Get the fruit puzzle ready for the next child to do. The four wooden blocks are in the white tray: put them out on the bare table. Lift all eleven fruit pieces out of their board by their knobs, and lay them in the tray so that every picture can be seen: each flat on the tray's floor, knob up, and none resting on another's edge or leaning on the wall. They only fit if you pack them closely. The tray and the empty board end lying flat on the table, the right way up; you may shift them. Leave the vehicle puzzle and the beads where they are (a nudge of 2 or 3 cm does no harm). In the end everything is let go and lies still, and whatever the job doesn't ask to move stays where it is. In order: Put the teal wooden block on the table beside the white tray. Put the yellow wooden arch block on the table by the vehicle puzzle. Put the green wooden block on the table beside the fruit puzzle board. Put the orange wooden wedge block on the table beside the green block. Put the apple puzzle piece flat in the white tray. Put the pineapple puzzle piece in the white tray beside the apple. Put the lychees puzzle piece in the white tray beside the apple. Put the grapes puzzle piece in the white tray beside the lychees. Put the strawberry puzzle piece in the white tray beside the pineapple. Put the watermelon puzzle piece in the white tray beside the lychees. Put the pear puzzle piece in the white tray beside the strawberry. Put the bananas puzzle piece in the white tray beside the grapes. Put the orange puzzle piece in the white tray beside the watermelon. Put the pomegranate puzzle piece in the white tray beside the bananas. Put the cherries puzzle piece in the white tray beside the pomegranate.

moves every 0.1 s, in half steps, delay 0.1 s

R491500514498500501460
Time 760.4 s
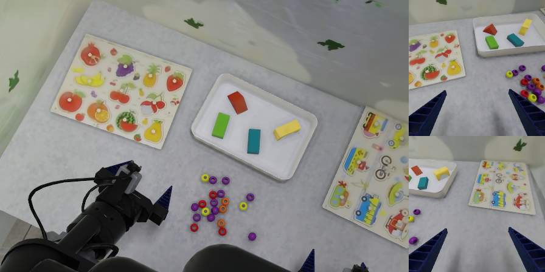C573 R572750262521556580597501474104e540690147 L474752305545558568583500445103e411690204

R482500531496498501460
R465494565494496500460
R454494585490494502480
R438488610489494504492e506594614
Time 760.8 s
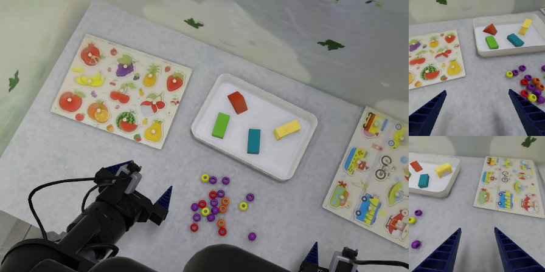C573 R566752272519562576597500476050e537700158 L474752305545558568583500445103e411690204

R433492619486492503500e516592640
R425490626488490503500
R458494574494494500500e515538593 Le500500500
R484496526e539514528 Le500500500
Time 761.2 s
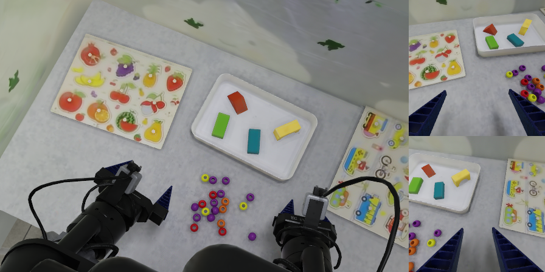C573 R554750293514568572598501480050e538715182 L474752305545558568583500445103e411690204

R473504547491496499500
R470500550492496501500e520518574 Le500500500
R482492526e537508533 Le500500500
R473502547491496499500
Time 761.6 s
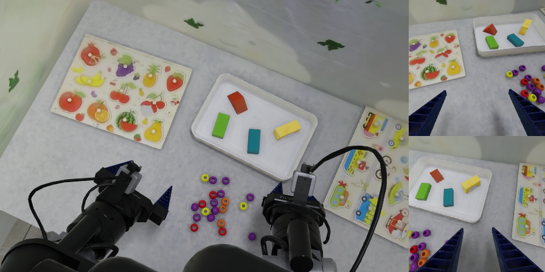C573 R550751299513571569598500481050e543717192 L474752305545558568583500445103e411690204

R469500551494496502500e519506574 Le500500500
R486494525e537502533 Le500500500
R504504499e537500507 Le500500500
R469500551492496501500
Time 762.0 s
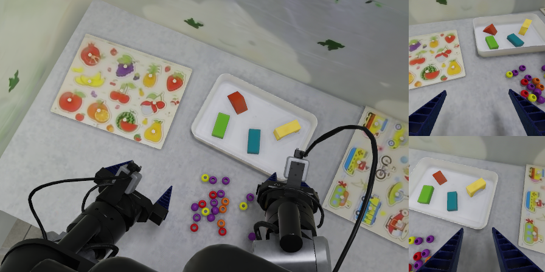C573 R547751305512573567598500482050e549718203 L474752305545558568583500445103e411690204

R470500550492496501500e513496577 Le500500500
R485494523e532494537 Le500500500
R506504498e535496508 Le500500500
R471510548494496500500
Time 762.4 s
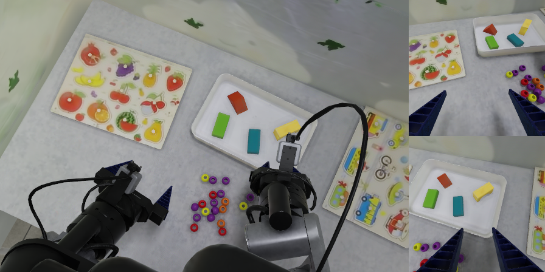C573 R543751311510575565599500484050e553717212 L474752305545558568583500445103e411690204

R471510548493496498500e509486567 Le500500500
R488502520e527488537 Le500500500
R504504500e531492514 Le500500500
R471512548492496501500
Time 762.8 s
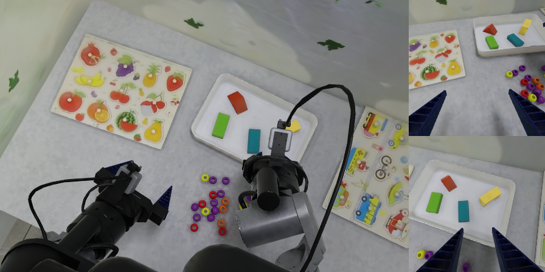C573 R540752317510577563599500485050e556715222 L474752305545558568583500445103e411690204

R471510548492496501500e502478566 Le500500500
R474528549494498502500e507476557
R491532527e516482535 Le500500500
R481540533493498498500
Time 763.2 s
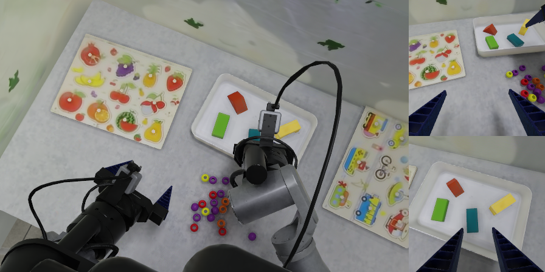C573 R534757326507581559599501487050e557711231 L474752305545558568583500445103e411690204

R484546530
R490548513e513486521
R501528502e523490510
R505506502
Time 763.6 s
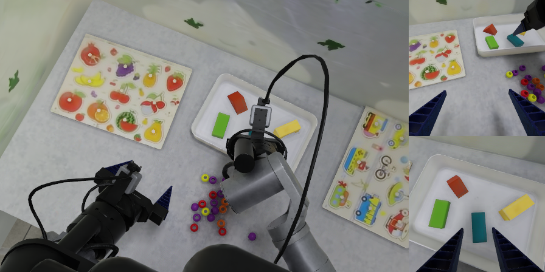C573 R532765330508582557599500487050e557708236 L474752305545558568583500445103e411690204

hold
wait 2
R499516503500496500500
R498530507500494500500
R503538501
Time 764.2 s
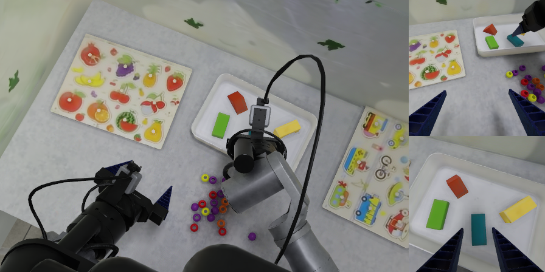C573 R532768331506582558599500490050e559707237 L474752305545558568583500445103e411690204

R502538499e521488511
R499530498e527484515
R506520500
R500508500500498500467
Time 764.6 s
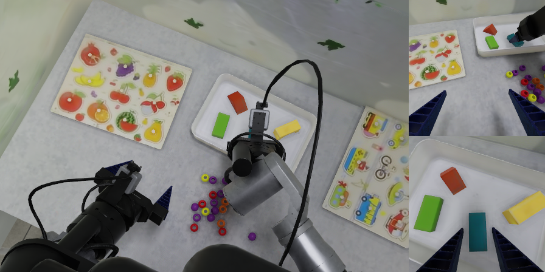C573 R532774331506582557600500490050e562706238 L474752305545558568583500445103e411690204

R502502499500500500467
R500500500500500500481e514490509
R500500500500500500489e513490510
R500500500499498498489
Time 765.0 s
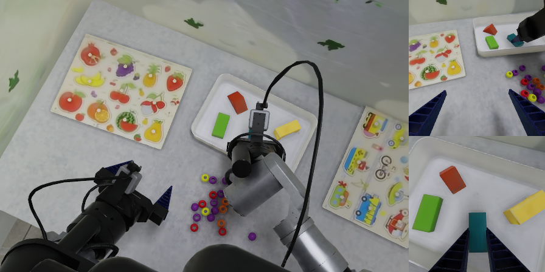C573 R532774331506582557600500490028e563705239 L474752305545558568583500445103e411690204

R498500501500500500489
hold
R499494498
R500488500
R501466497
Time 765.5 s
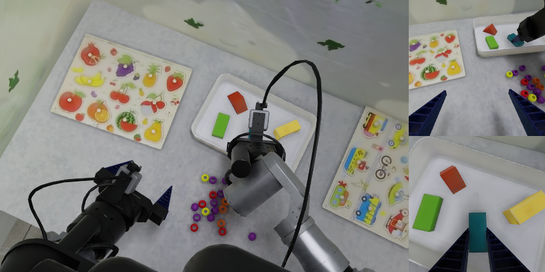C573 R532774330506582557600500490028e565704240 L474752305545558568583500445103e411690204

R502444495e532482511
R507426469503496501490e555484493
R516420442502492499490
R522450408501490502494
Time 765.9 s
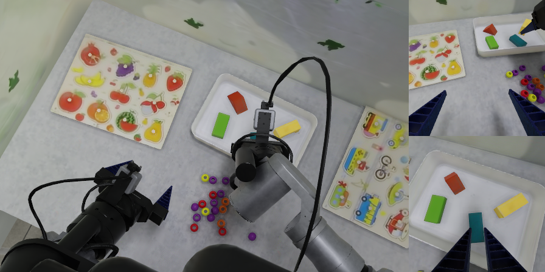C573 R535760323505582557600499492017e574703236 L474752305545558568583500445103e411690204

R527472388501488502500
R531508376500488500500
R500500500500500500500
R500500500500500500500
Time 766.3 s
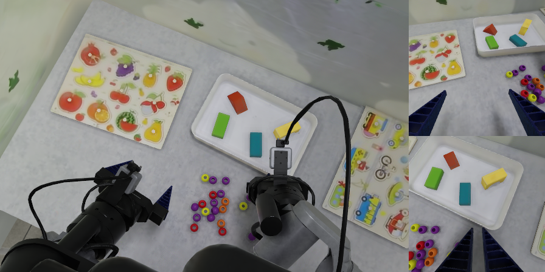C573 R540760308502583556600499497017e585703223 L474752305545558568583500445103e411690204

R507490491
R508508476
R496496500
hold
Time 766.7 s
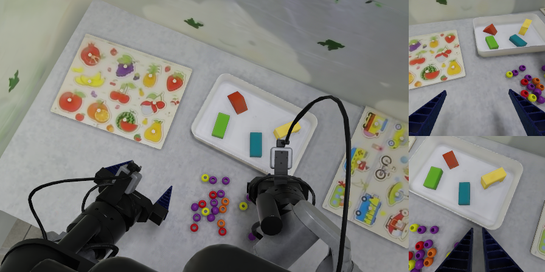C573 R541758307502582558600499498017e584703224 L474752305545558568583500445103e411690204

hold
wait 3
R495500515500500500532
R488500530500500500532
R481500561501500502519
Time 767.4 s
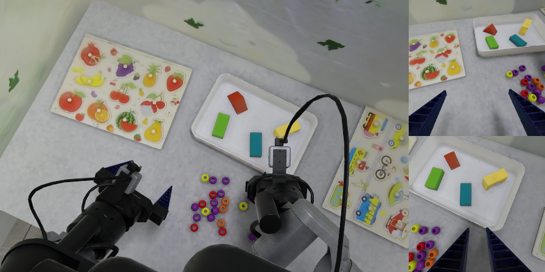C573 R539758309501582558600499499046e582703227 L474752305545558568583500445103e411690204

R474500581
R476510587
R476524582
R490534551
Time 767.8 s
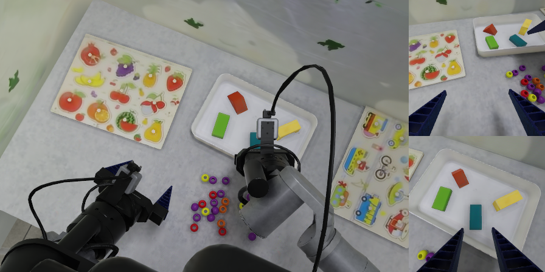C573 R533760326500581558600500499049e575702236 L474752305545558568583500445103e411690204

R498534522
R502522506
R498508501
hold
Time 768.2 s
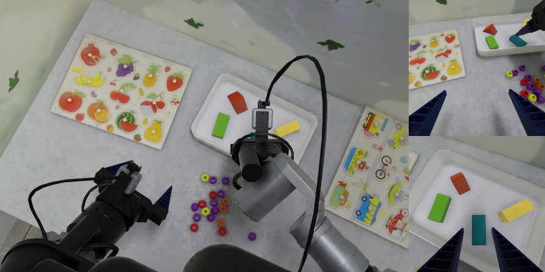C573 R533764329501581558600500498049e571702239 L474752305545558568583500445103e411690204

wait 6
R502516499500502500500
R504532499
R502542495
R502542495
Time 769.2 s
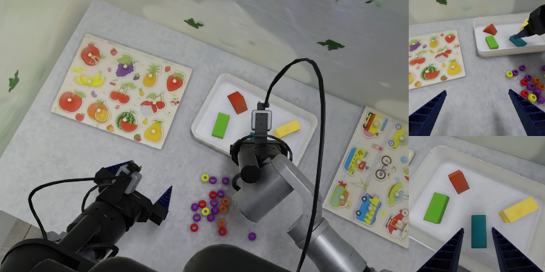C573 R533770329501581559600500498049e570703239 L474752305545558568583500445103e411690204

R500532496
R503522497e503494507
R499510498498502501467e508490510
R504502500500500500467
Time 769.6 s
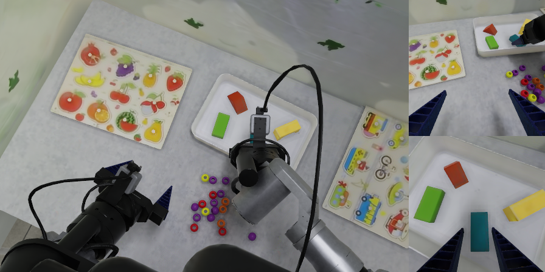C573 R533774329501581558600500497036e570703239 L474752305545558568583500445103e411690204

R502500499500500500481
R501500497500500500489
R499500498498500501489
R499500498498500501489
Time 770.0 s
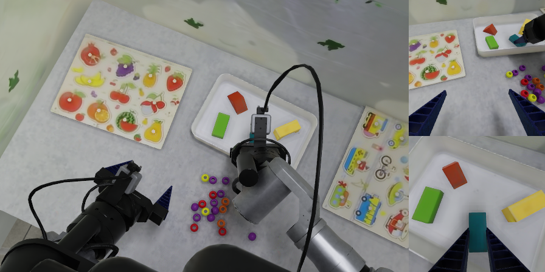C573 R533774329501581558600500498028e570702239 L474752305545558568583500445103e411690204

hold
hold
hold
R502494499
R500488500
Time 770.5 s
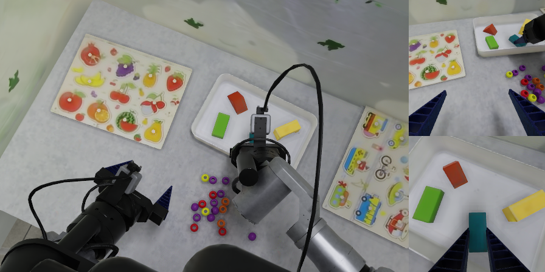C573 R533774328501582557600500497028e571702240 L474752305545558568583500445103e411690204

R499466498
R500446496
R509430473
R514422447503496501490
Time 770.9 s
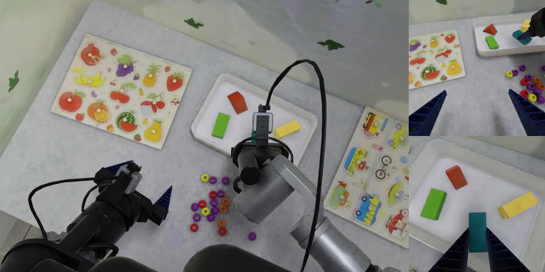C573 R535765326502582557600500497028e576701237 L474752305545558568583500445103e411690204

R521448412503494501490
R526472391503494501490
R529510381498494501490
R524530387499494503490
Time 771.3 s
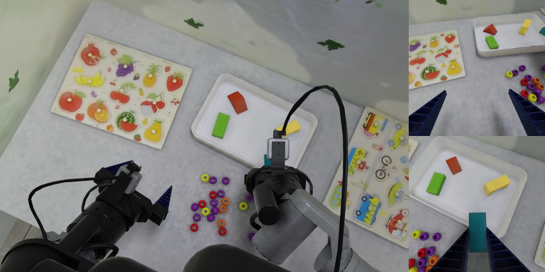C573 R541758305500581558600500501028e587701224 L474752305545558568583500445103e411690204

R518556414
R509570441501496502490
R504562466
R505550481
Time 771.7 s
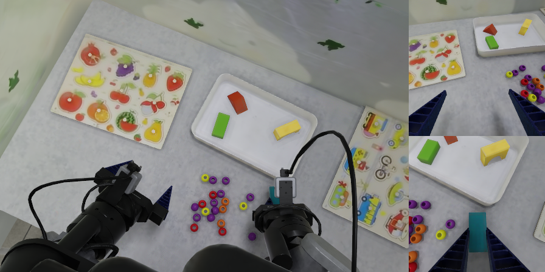C573 R544770292498581558600500504028e591702211 L474752305545558568583500445103e411690204

R500528496
R500518496e488510492
R497508499500500500516e491508493
R500504500500502500516
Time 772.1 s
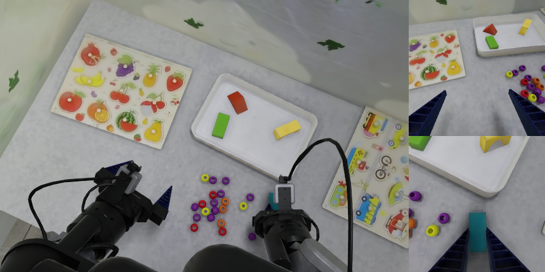C573 R544775292497581558600501504032e590703208 L474752305545558568583500445103e411690204

R501500502500500500511
hold
hold
hold
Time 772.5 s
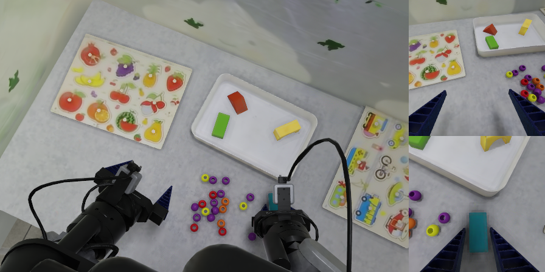C573 R544775292497581558600501504043e590703209 L474752305545558568583500445103e411690204

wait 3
R501484504
R502466506
R503446535500492500537
R506436560497484499537
R519448598497478499522
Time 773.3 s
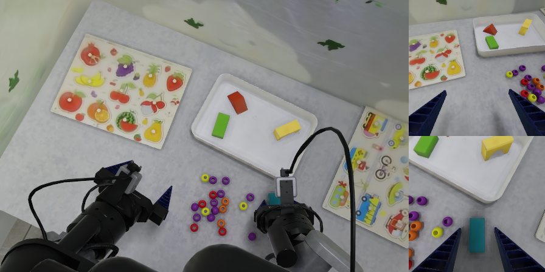C573 R544766297494583556600501510076e592699216 L474752305545558568583500445103e411690204

R526470621497472497500
R532486631497474497500
R528496631495474498500e470468593
R528504614497476497500e459476583
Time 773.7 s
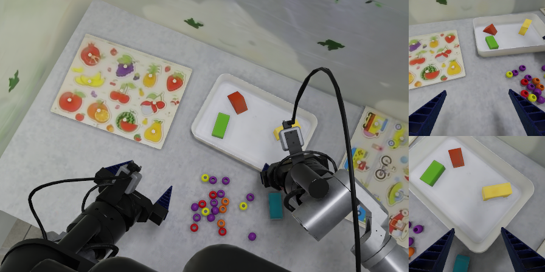C573 R548762323483585549594500533079e592690234 L474752305545558568583500445103e411690204

R523508596497482499500
R520516563497490497500
R514518540497496499500
R506514515
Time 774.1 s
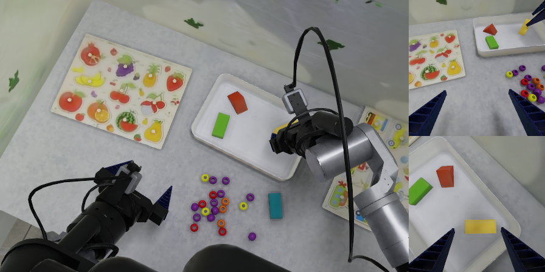C573 R551765337478586546591500542079e585687246 L474752305545558568583500445103e411690204

R503504503
hold
hold
R498518501
R498536501500502500500
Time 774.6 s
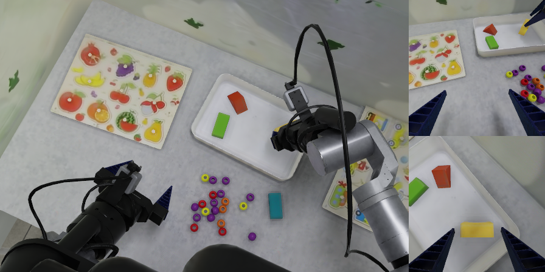C573 R552766338478586546591500542079e583687247 L474752305545558568583500445103e411690204

R500536496
R502526493
R499512496499500498467
R499508496497500499467
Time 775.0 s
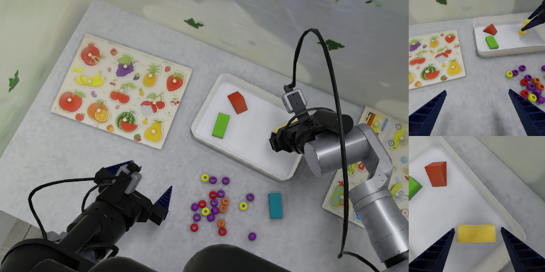C573 R552771338479586546591500541066e581688247 L474752305545558568583500445103e411690204

R499504496498500501481
R499504496500500500488
R499504496500500500488
R499504496500500500488
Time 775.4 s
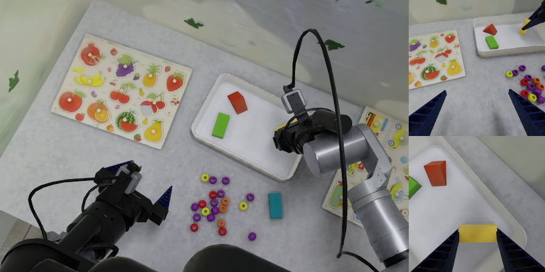C573 R552771338479586546591500541059e581689247 L474752305545558568583500445103e411690204

R499504496
R499504496
R499504496
R499504496
R499504496
R499504496
R499502496
hold
R499504498
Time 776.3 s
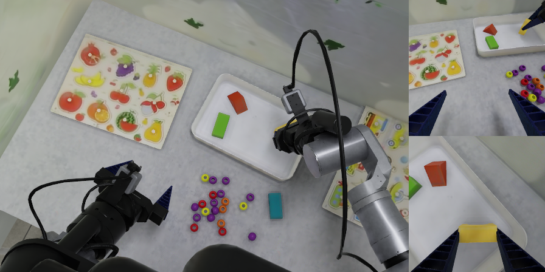C573 R552771338479586547591500541059e581689247 L474752305545558568583500445103e411690204

hold
R501496497
R501490497
R502468493
R501448491
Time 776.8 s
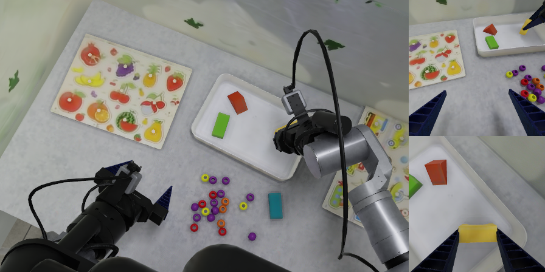C573 R552769336479587545591501540059e584688245 L474752305545558568583500445103e411690204

R504438460
R504436429
R505460399500500500490
R505478386
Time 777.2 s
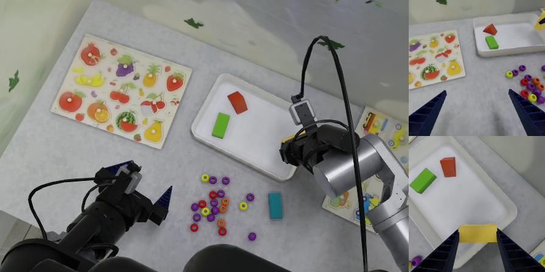C573 R554758323480587546592500539059e595686234 L474752305545558568583500445103e411690204

R507492377
R506496377503500501490e539506392
R506508379503502501490e528506390
R506518379
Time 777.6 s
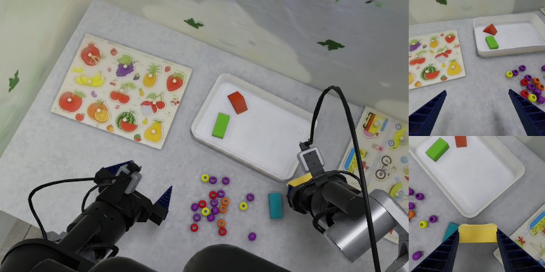C573 R557759297481586547592500538059e604686214 L474752305545558568583500445103e411690204

R505534403500502500490
R503550426
R500550457
R501542480
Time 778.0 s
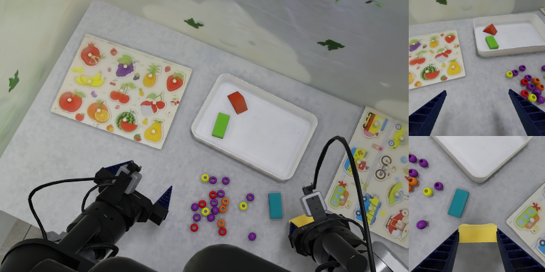C573 R557768281481586547593500537059e605686200 L474752305545558568583500445103e411690204

R502524499
R502514499
R501506504500500500515
R501504502500500500515
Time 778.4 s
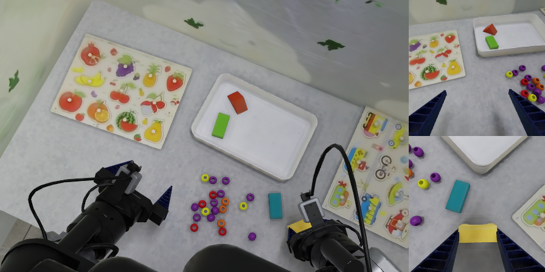C573 R558771280481586547593500537062e604688198 L474752305545558568583500445103e411690204

R501502502500500500511
hold
hold
hold
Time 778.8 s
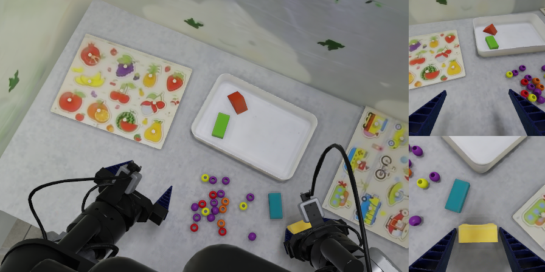C573 R558771280481586547593501537073e604688198 L474752305545558568583500445103e411691204

R501494502 L513500512496498501460
R501488502 L527500524493496503460
R503460501502500499531 L556494549487490505460
R505438502504502500531 L572494564482488509479
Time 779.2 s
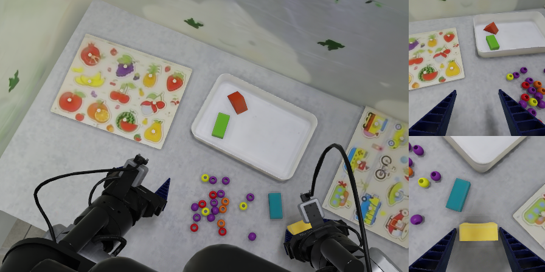C573 R558769279481587546593501537086e606685195 L478754309539565565586500449058e420700212

R524422478514512503517 L597484582481486507492e603612642
R544418448524524506500 L604492590476484510500e610592682
R552458426528528506500 L612498593477486511500
R554494419529530508500 L609510592475486512500
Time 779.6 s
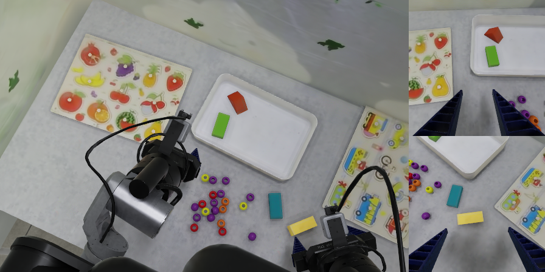C573 R566754272487577563597498522103e607675181 L498754327526578556592498460050e441717238

R538520432516524507500 L586534578478488511500e577490652
R517518466503510503500e472500451 L544524541491494506500e524488583
R514514486505506502500 L531538531490496508500
R512508493504504500500 L528546523491496506500
